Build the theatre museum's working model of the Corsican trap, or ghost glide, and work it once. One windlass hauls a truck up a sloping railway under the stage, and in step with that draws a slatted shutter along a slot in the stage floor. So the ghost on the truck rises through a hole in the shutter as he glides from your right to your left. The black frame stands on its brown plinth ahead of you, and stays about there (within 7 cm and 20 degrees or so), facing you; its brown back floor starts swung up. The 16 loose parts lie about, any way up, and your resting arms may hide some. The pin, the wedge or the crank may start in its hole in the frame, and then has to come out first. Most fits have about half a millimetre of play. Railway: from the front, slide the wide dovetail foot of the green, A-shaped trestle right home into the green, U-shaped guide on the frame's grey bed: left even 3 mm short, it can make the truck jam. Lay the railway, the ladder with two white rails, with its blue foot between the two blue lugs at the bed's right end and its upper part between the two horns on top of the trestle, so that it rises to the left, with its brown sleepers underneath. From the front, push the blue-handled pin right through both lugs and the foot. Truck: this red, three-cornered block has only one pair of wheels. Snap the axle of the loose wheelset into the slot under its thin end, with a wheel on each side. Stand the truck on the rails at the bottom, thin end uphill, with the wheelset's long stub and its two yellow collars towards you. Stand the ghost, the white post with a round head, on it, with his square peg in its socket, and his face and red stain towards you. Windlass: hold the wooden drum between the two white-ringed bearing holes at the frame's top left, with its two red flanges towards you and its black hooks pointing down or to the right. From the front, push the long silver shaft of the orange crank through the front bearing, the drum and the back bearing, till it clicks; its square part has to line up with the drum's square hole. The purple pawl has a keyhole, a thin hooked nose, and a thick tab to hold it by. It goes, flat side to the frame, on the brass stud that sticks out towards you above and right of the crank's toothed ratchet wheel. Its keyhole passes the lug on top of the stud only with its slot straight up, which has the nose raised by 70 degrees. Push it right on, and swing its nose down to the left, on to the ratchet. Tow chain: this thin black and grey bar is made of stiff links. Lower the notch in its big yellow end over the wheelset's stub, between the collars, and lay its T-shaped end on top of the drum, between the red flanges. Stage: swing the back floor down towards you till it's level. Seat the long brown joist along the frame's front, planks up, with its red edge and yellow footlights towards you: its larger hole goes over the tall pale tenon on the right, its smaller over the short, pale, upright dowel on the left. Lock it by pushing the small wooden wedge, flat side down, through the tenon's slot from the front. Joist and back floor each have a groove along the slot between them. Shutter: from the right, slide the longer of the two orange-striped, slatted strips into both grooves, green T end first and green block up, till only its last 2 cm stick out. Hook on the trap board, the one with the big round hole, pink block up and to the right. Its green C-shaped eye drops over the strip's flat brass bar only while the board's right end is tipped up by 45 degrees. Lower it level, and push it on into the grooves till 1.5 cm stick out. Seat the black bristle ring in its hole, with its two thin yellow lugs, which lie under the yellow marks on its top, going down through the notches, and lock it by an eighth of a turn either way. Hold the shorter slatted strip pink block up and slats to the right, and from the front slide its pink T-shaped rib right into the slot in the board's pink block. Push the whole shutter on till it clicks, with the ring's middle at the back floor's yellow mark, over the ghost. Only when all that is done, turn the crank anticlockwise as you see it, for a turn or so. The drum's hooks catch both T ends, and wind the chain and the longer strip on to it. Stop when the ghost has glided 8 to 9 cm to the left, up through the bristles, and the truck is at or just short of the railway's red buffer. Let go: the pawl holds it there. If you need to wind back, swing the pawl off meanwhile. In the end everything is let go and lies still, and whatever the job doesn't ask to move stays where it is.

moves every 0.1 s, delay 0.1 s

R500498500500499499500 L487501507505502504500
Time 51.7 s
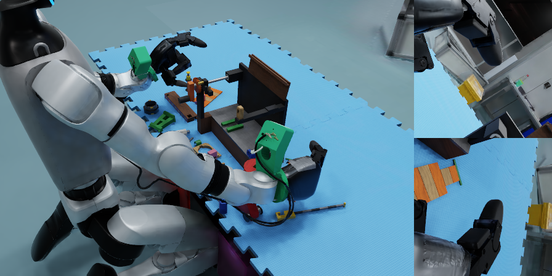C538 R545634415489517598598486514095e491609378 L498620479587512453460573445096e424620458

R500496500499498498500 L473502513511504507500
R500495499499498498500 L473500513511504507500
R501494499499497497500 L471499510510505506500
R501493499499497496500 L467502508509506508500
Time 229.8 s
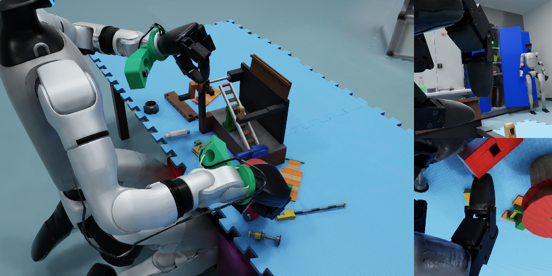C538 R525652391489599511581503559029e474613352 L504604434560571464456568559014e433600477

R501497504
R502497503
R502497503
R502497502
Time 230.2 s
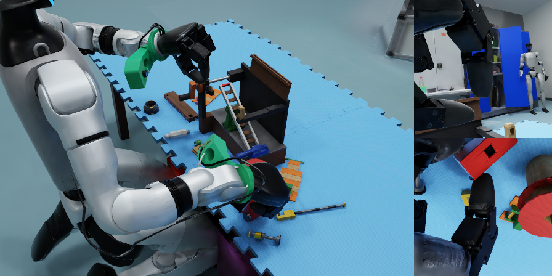C538 R524653391488599512581503558029e474614352 L504604434560571464456568559014e433600477

R502497502
R502498502
hold
hold
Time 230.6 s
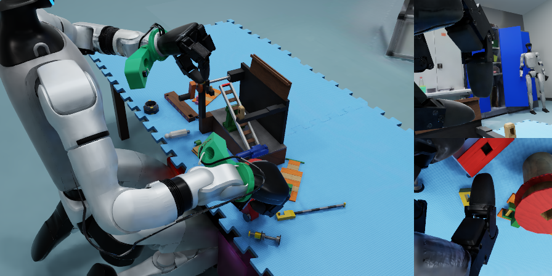C538 R525652392489599513581501558029e474614352 L504604434560571464456568559014e433600477

hold
hold
R499505500
R499509500
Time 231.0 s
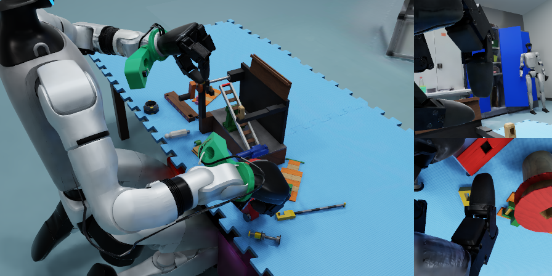C538 R525652392489599513581501558029e474614352 L504604434560571464456568559014e433600477

R499512500
R498510501
R497509501
R497509502
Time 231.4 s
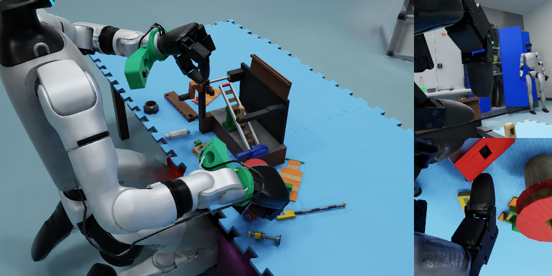C538 R525655392490599513582501558029e474615353 L504604434560571464456568559014e433600477

R497509502
R498508501499499500494
R498507500499499500494
R498506500
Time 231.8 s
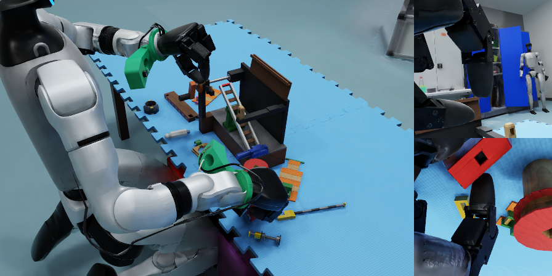C538 R525657392491599513582500558029e474615354 L504604434560571464456568559014e433600477

R497505501
R498504501499499501473
R498503501499499501473
R498502500499499501484
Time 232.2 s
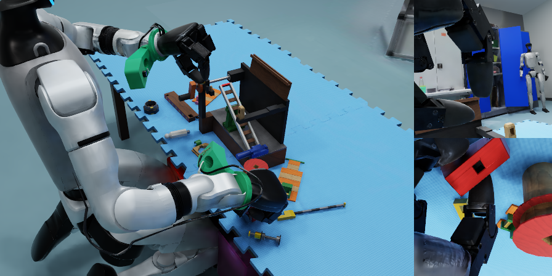C538 R525658392491599513582500558020e474615354 L504604434560571464456568559014e433600477

R497502500500499501484
R497502501500499501484
R497502501
R498502500
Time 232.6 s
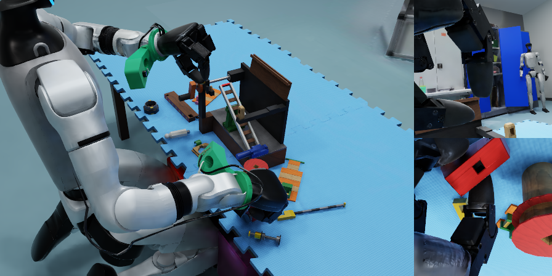C538 R525658393491599513581500558020e474615354 L504604434560571464456568559014e433600477

R498502500
R498502500
R498502500
R498502500
R498502500
hold
hold
hold
hold
R499501499
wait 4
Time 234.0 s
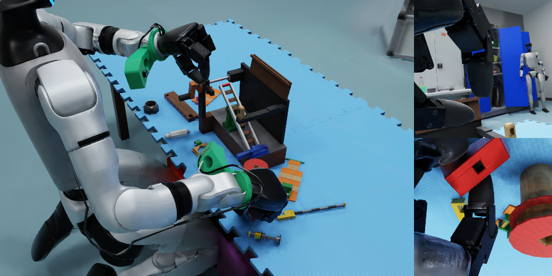C538 R525658393491599513581500559020e474615354 L504604434560571464456568559014e433600477

hold
R500493499
R500484499
R505480497500505499490
R514478495501509495490
R521480490500514493490
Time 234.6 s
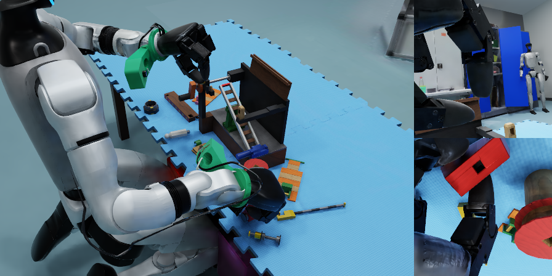C538 R524655391487599511583504555021e473615353 L504604434560571464456568559014e433600477

R523483486499517494490
R523484485499518493490
R522485485499517493490
R520486486500516493490
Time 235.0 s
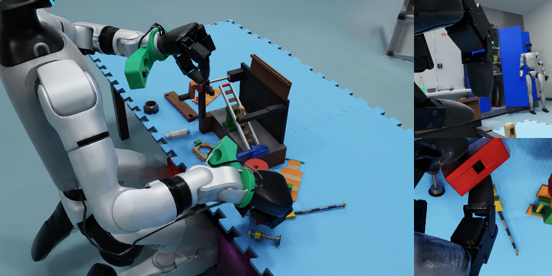C538 R528653386491599511593505537021e473615354 L504604434560571464456568559014e433600477

R518486486500515494490
R516487486500514494490
R516487486499514494490
R515488486499514494490
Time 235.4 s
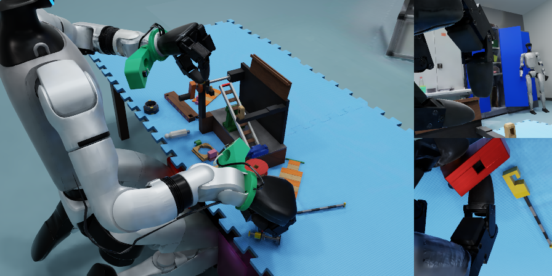C538 R531652382493599512597504523021e473616355 L504604434560571464456568559014e433600477

R514489485499515494490
R512490484499515495490
R511490484499516495490
R510490484499515495490
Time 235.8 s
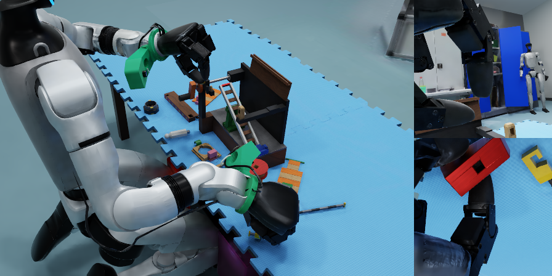C538 R533652377496599512600504503021e474617356 L504604434560571464456568559014e433600477

R509491485498514495490
R509491489498510495490
R509491491498508495490
R508491491498507495490
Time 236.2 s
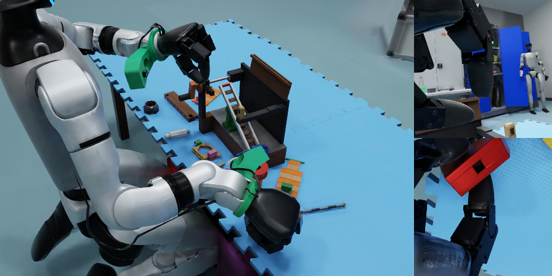C538 R533652373497599512599504491021e474617357 L504604434560571464456568559014e433600477

R508491491498507495490
R508492492498507495490
R507493492498508495490
R508492494498505495490
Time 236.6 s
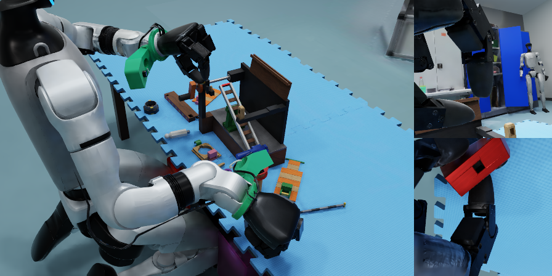C538 R532653371497599511598505481021e474617358 L504604434560571464456568559014e433600477

R508491496498503495490
R508490498498501495490
R508490499498500494490
R509490500498499494490
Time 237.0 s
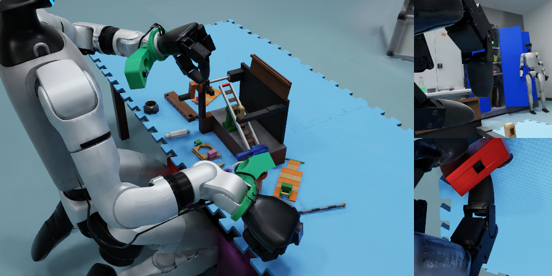C538 R532653370497599511597505478021e474618358 L504604434560571464456568559014e433600477

R509490500498499494490
R507492500499499496490
R504494500
R503496500
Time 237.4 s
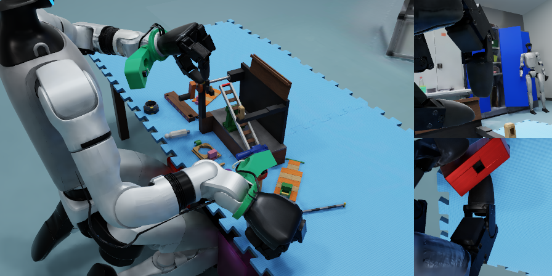C538 R534652370501599510598502478021e474618359 L504604434560571464456568559014e433600477

R502498500
hold
hold
hold
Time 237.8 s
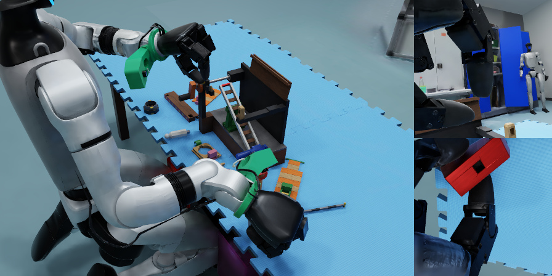C538 R535651370502599510598500479020e474618358 L504604434560571464456568559014e433600477

hold
R497501498501502500490
R494502497501503500490
R495502498
R494502499502502500490
R493503498502502500490
R494506498
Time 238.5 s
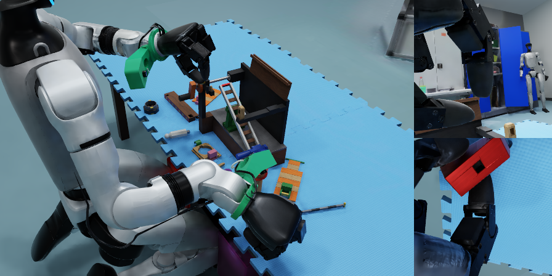C538 R533651369503599511597500476020e473618358 L504604434560571464456568559014e433600477

R497508500
R498507501
R497506501
R498503501
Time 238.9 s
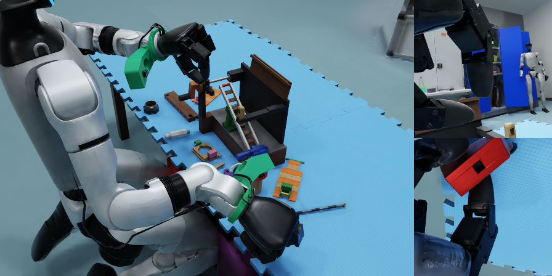C538 R533652368504599511597499475020e472619358 L504604434560571464456568559014e433600477

R498503501
R497503501
R498503501
R498502501
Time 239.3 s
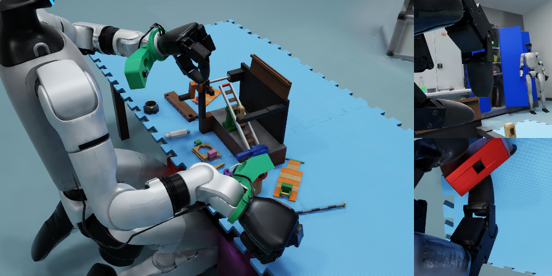C538 R532653368503599512597500475020e472619358 L504604434560571464456568559014e433600477

hold
hold
hold
R499501500
R500501499
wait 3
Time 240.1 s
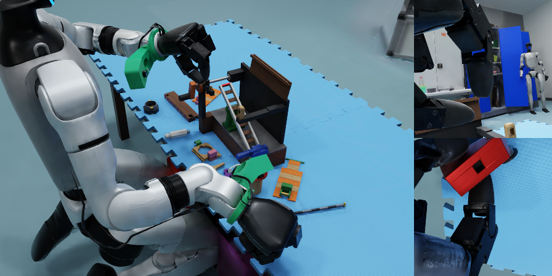C538 R532653369503599512597501475020e471619358 L504604434560571464456568559014e433600477

hold
R500502499
R500505499500499500490
R500506499
R500507500
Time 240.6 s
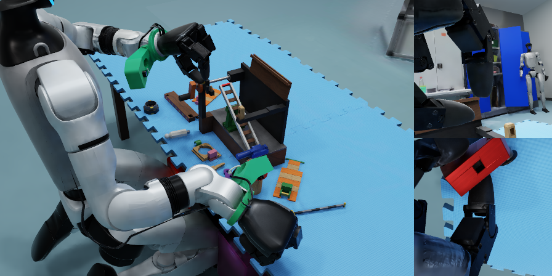C538 R532654368503599512597500476020e471619359 L504604434560571464456568559014e433600477

R500504501
R500503500
hold
hold
